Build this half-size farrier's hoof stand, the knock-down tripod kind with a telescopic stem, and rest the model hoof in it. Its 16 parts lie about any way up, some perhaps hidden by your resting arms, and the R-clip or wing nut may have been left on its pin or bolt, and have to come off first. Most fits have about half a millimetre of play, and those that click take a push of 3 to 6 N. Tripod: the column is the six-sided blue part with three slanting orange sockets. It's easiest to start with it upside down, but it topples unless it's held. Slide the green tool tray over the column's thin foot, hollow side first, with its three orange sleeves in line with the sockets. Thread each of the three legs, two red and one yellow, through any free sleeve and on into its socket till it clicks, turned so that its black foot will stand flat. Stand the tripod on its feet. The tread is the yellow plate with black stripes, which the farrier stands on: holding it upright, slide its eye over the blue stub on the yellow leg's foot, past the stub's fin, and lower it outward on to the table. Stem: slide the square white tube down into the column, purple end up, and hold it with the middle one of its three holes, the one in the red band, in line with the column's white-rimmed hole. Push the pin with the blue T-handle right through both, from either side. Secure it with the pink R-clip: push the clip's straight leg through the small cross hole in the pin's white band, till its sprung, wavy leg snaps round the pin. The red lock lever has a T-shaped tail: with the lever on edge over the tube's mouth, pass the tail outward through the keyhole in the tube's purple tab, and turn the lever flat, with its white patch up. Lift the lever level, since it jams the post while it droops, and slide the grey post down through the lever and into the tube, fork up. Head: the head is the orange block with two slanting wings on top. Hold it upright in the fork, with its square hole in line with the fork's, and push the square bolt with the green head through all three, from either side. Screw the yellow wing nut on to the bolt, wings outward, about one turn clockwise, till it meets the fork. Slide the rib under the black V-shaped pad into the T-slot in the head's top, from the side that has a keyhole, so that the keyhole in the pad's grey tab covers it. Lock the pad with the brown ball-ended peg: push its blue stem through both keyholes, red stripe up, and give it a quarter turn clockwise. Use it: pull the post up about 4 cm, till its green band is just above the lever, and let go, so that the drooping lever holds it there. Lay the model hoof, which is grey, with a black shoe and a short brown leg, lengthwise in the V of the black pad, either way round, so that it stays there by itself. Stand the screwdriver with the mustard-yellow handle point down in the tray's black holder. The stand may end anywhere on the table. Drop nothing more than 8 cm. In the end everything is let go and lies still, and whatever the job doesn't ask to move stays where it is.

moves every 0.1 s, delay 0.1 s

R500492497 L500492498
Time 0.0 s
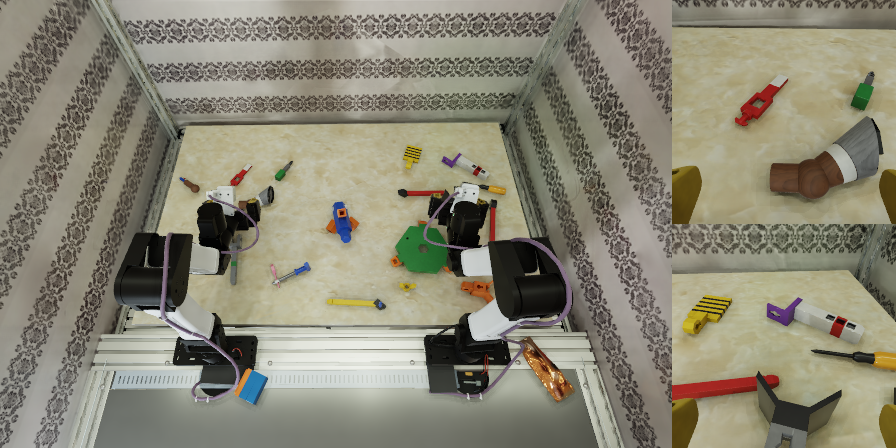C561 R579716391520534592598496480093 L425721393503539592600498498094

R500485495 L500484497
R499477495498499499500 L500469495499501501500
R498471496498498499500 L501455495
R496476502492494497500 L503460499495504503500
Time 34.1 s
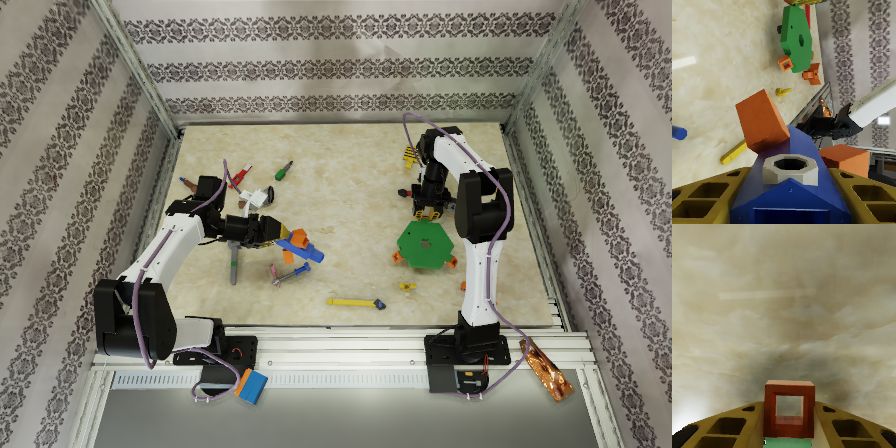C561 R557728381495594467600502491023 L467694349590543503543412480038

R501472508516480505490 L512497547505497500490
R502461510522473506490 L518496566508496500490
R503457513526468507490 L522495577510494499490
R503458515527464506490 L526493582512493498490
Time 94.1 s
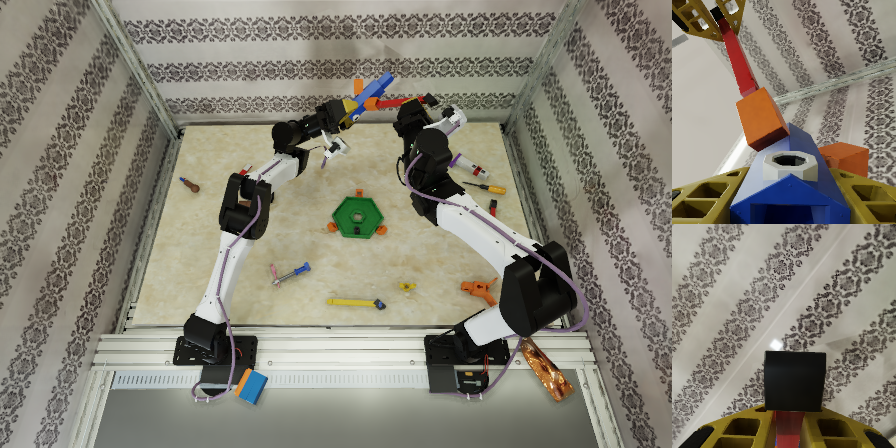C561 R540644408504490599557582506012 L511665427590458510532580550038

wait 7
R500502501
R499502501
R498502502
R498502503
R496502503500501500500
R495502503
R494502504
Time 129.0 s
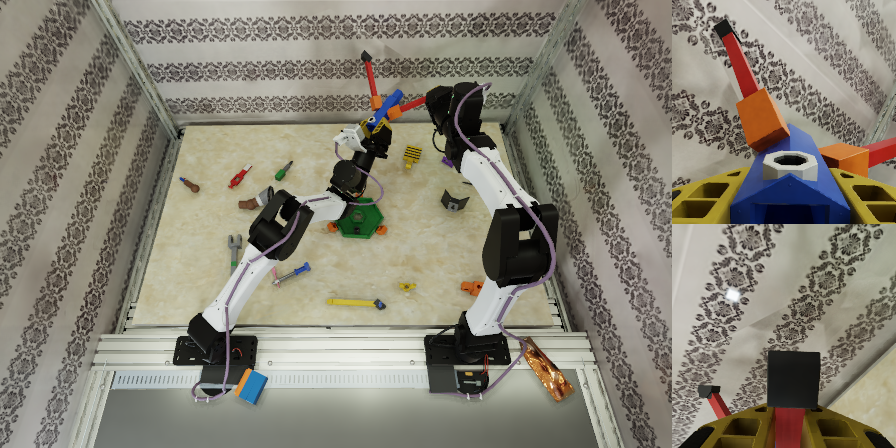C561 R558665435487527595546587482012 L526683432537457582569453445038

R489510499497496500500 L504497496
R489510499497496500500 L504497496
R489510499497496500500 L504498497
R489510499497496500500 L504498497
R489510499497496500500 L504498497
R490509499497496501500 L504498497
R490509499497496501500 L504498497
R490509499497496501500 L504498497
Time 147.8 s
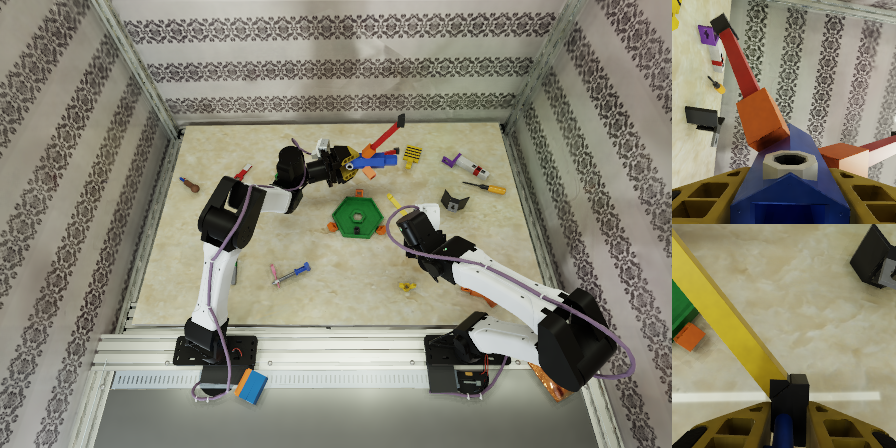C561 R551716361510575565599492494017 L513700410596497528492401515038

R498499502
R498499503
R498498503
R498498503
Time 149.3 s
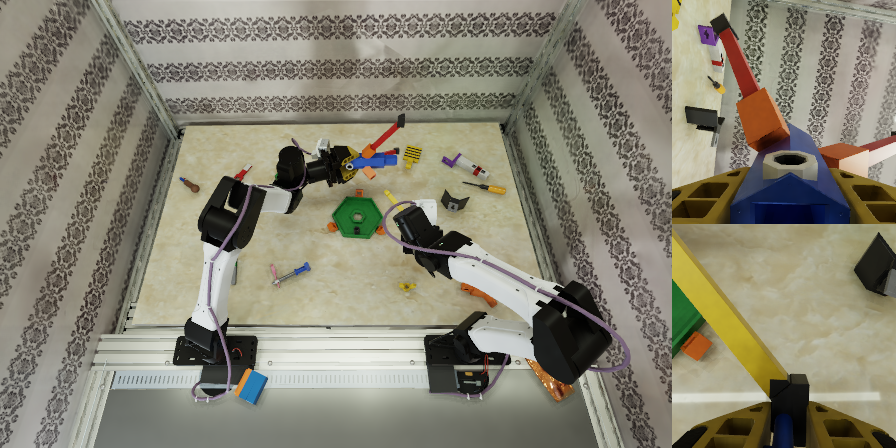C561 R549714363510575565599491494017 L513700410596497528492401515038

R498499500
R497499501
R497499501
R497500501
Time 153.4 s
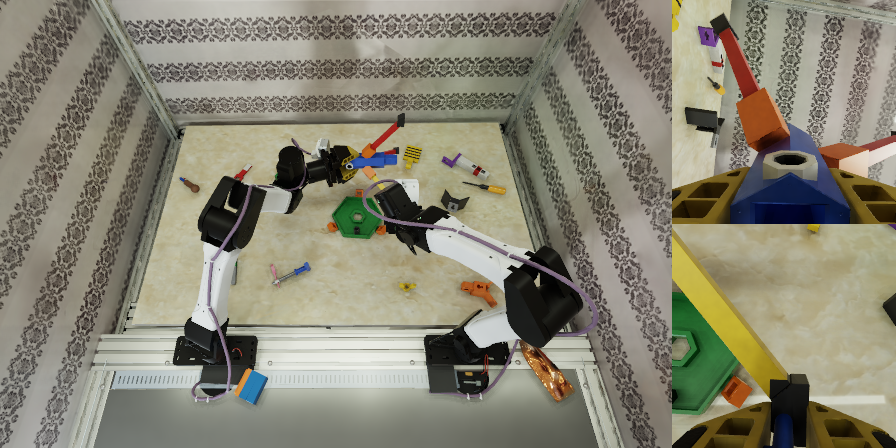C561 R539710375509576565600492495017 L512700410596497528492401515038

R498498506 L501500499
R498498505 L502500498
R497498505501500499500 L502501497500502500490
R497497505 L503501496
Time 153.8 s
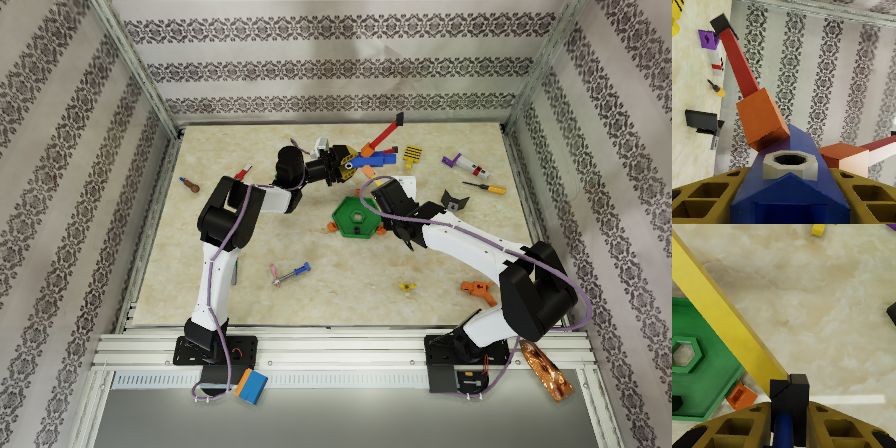C561 R538710377510576564600492495017 L512700411596497529492402515038

R496496506 L505501494
R495496506 L505501494500503500490
R495496506502500500500 L506501493500503500490
R497497504 L506502493500504500490
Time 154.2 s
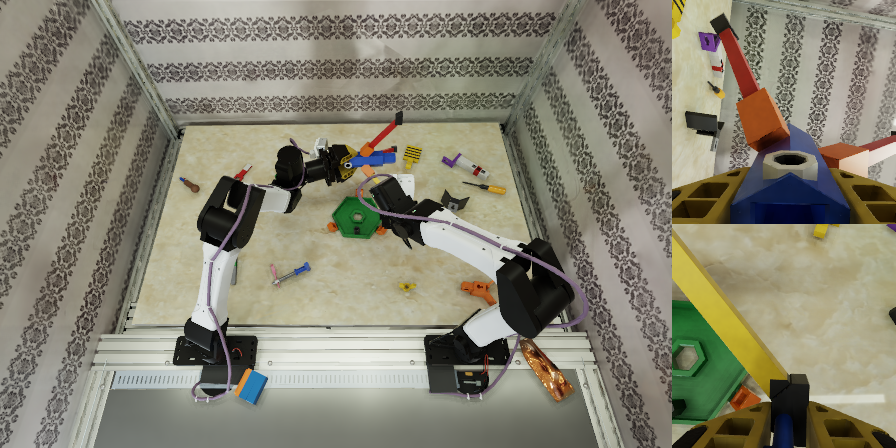C561 R537710377510576564600492494017 L511700411595497530492402515038

R497497504 L506502493500504500490
R497497504 L506501493500504500490
R497497504 L506502493500504500490
R497497504 L506501493500504500490
R497497504 L506501493500504500490
R498497504 L506501493500503500490
R498497503 L506501493500503500490
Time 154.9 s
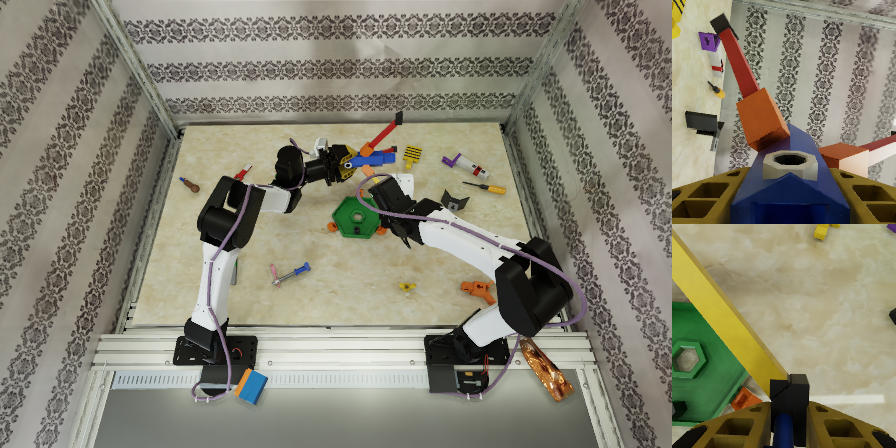C561 R536709378510576564599492494017 L512700411596497529492402515038

R499498502 L504501496
R500498502 L503501497
R500498502 L503501497
R500498502 L502501497
R500498502 L502501498
R499498502 L502501498
R500498502 L502501498
R499498502 L502501498
R499498502 L502501498
R500498502 L502501498
R499498502 L502501498
R499499502501500501532 L502501498
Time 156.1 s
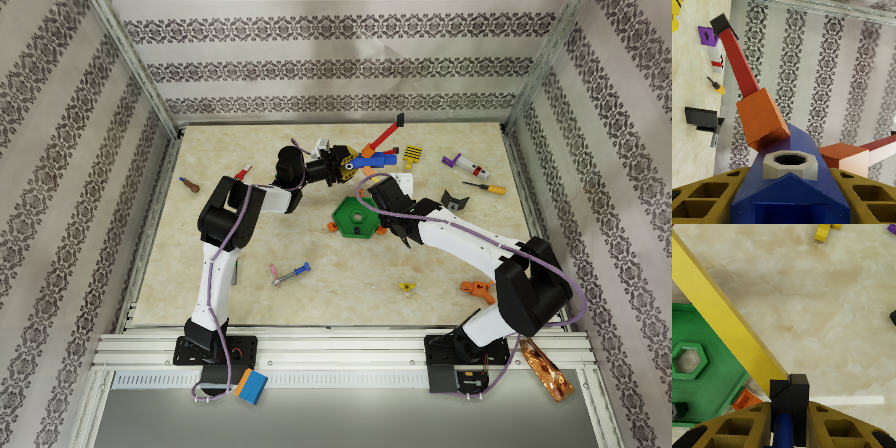C561 R536709378510576565599491494017 L512700410596497528492402515038

R499499502501500501532 L502501498
R501501499500500499519 L499502501
R505505494497500497500 L487502514499494501490
R505506493496500497500 L484502519499492500490
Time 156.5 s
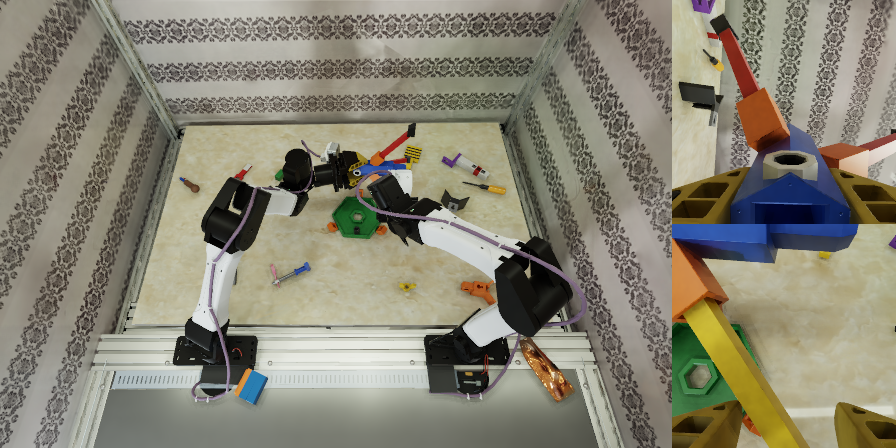C561 R535707380508573568600495494048 L518699404598496519493401515038

R505507492496500497500 L484503519499492501490
R505503490496500497500 L487502517499492501490
R504500487496500497500 L493502512499494500490
R503491479496500498500 L498502506499496501490
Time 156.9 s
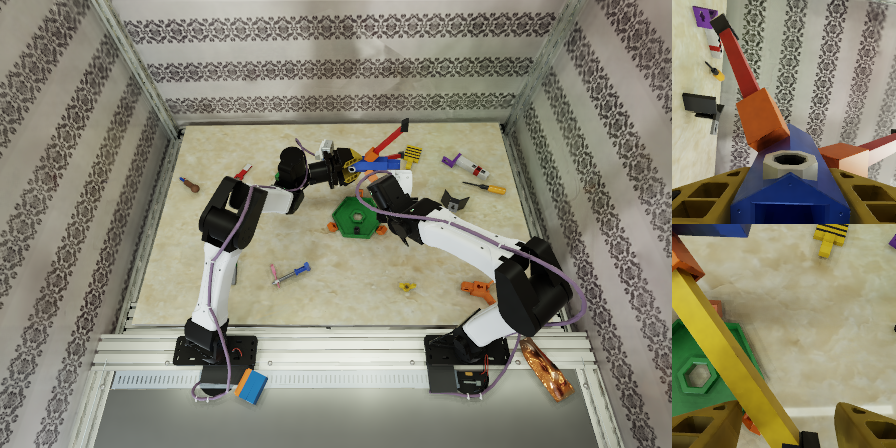C561 R535708380508573568600494494048 L514699408597496523493401515038

R503480472497500499500 L501503502
R510471463497500499500 L502503500
R519468456497501499500 L502503499
R535477468497503499500 L501502500
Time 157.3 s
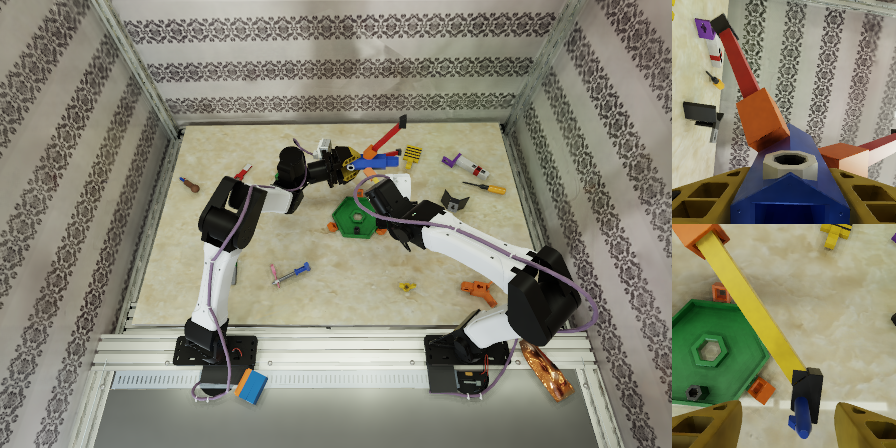C561 R534702373506574566600493499048 L513699409596496526492401515038

R547487481498505498500 L499501501500500500490
R543498492498505497500 L498499505502498502490
R533509493496502496500 L498498508504497503490
R516515491494499496500 L497496515509496509490
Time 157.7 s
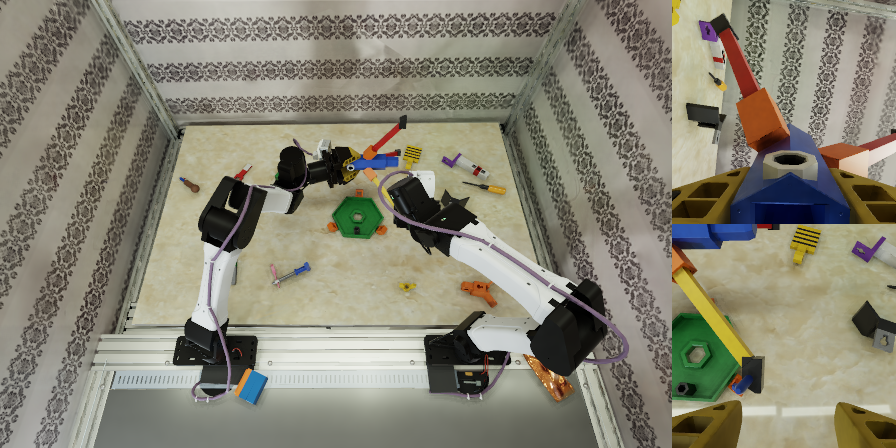C561 R544693369509571569600495493048 L513700410596498527493401515038

R508515490494498497500 L496491520514496514490
R505513490495498499500 L493484525520496520490
R505513490495499499500 L489474527525497523490
R505512490495499499500 L485467522528499526490
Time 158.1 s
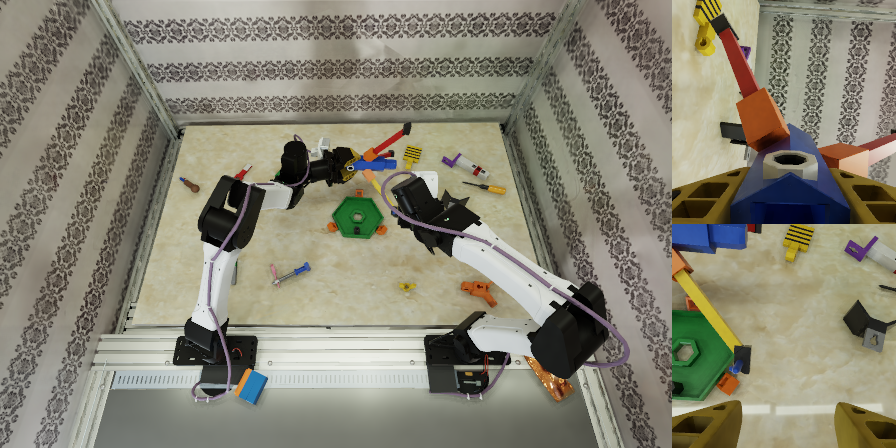C561 R546694369510572569600493494048 L513706414594511531509401508038

R505511491495499499500 L483461516529502527490
R505509492496499500500 L481457507529507528490
R504506494497500500500 L480458499528510529490
R502503496 L477459490526514529490
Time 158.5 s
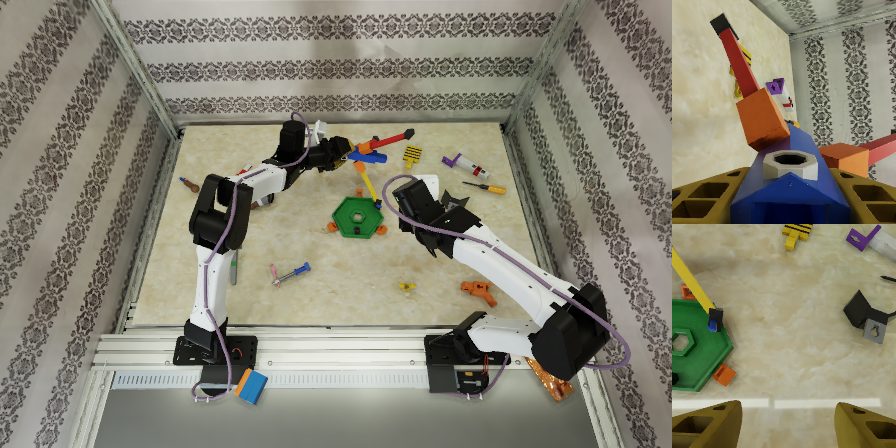C561 R547696367509574567600492494048 L507703421588530537537408486038

L475461483524517530490
L473460474522520529490
L471459467521523528490
L469457457519526526490
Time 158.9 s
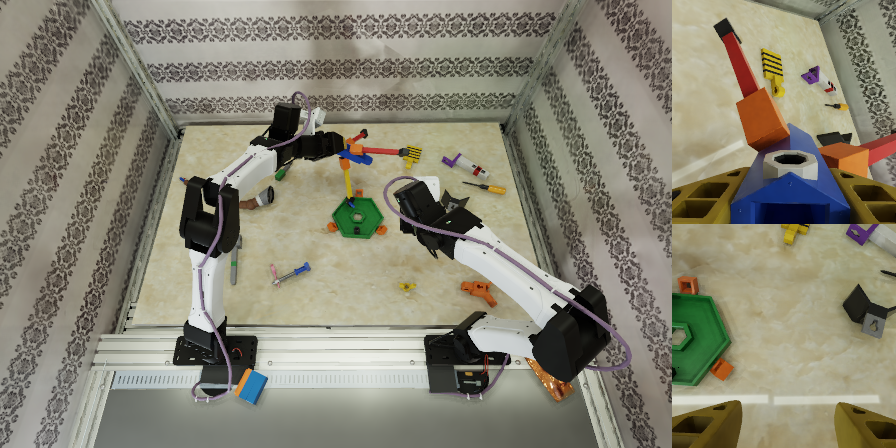C561 R547697367509575566600492495048 L500698419580549534560429462038

L468455451518528525490
L465455443516531524490
L464455437514532522490
L469459431511535520490
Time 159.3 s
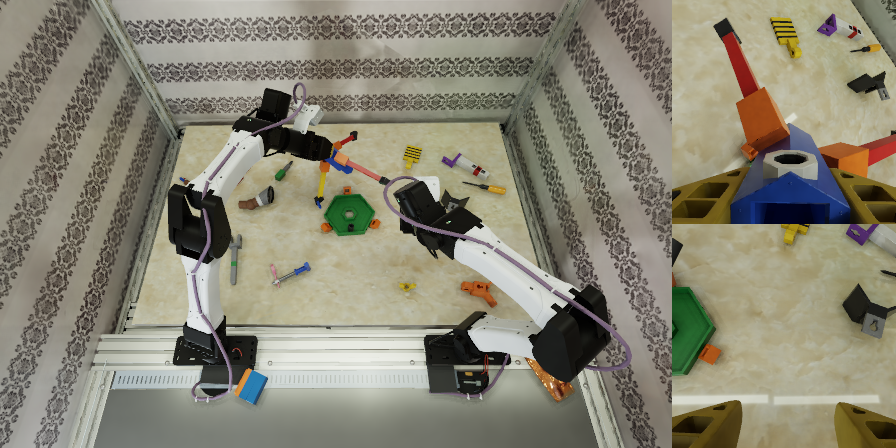C561 R547697367509575566600492495048 L490690410570566527565456437038

L475464427508537519490
L494481432506538517490
L509498437505539517490
L529518443504540517490
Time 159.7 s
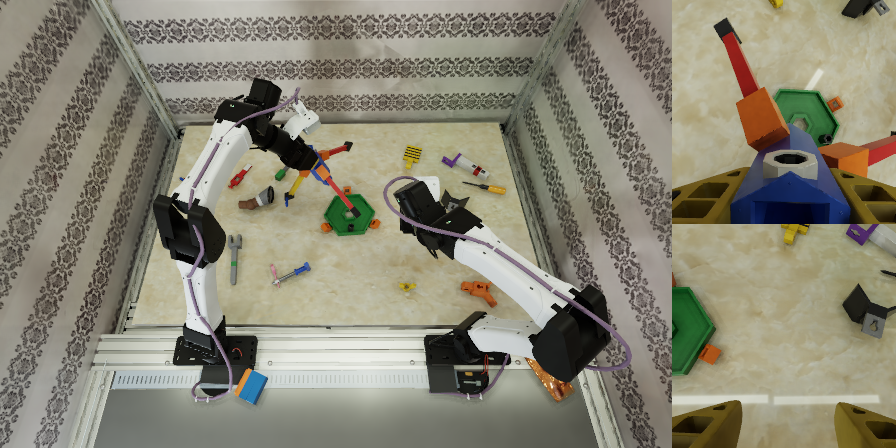C561 R547697367509575566600492495048 L482683397560578516549480415038

L546530448504541516490
L552539454504540516490
L551551460503539517490
L540551465502534516490
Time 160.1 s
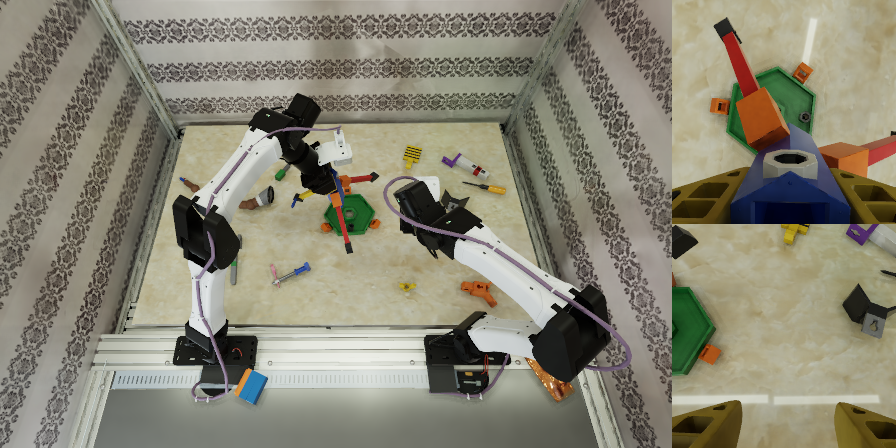C561 R547697367509575566600492495048 L496691384548588504514497401038

L532544468502530514490
L520527476501521510490
L512516483500515506490
L505509489497509503490
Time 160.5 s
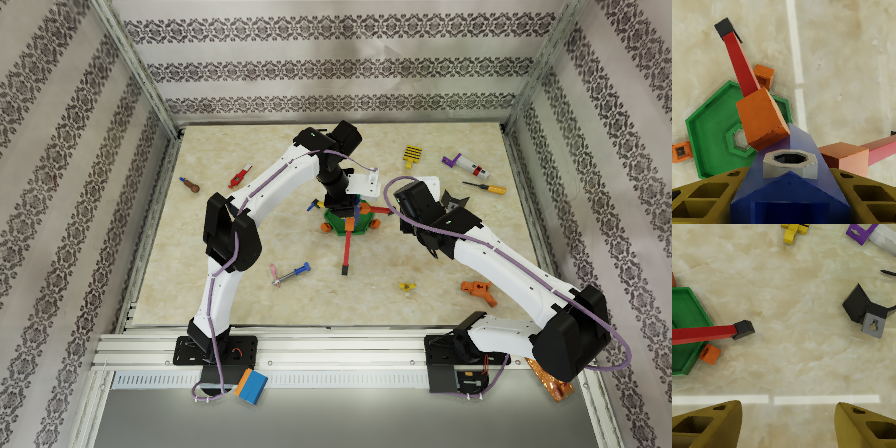C561 R547697367509575566600492495048 L507704376534594497486503401038

L502505491496505502490
L501504492495503501490
L501503491494502501490
L502503490493502500490
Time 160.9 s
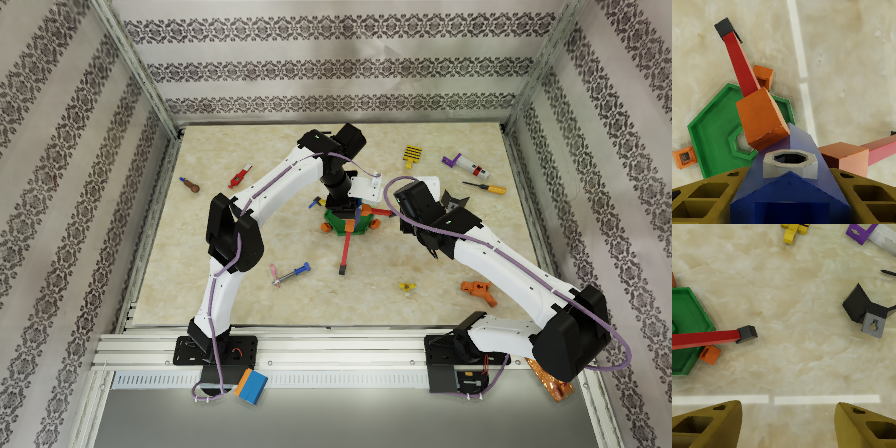C561 R547697367509575566600492495048 L507705376532595499481505402038

L502503490493502500490
L500504488493502501490
L499504486492501501490
L499502487493501500490
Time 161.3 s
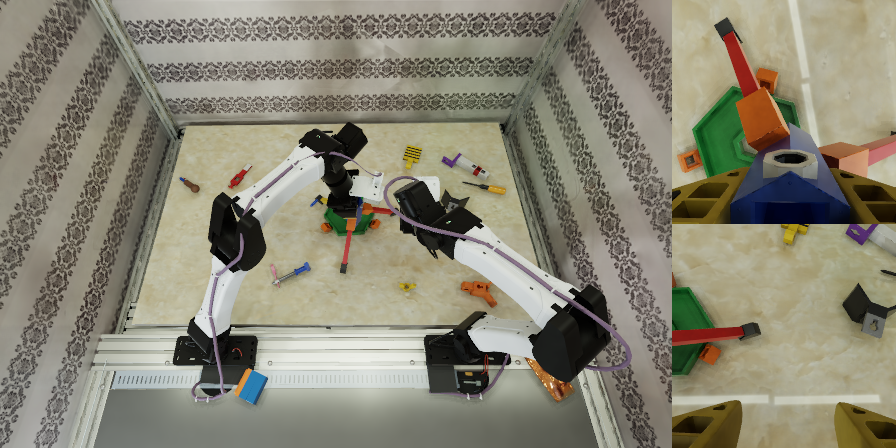C561 R547697367509575566600492495048 L508706377532595499481505402038

L500500489495501500490
L501499493497500499490
L501499496
hold
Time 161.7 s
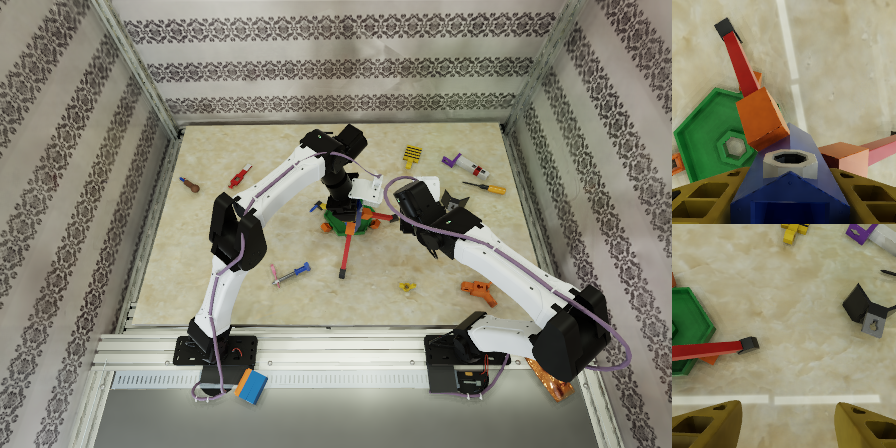C561 R547697367509575566600492495048 L508706375532594494480500402038

hold
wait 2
L499503500
L499506500
L498511500
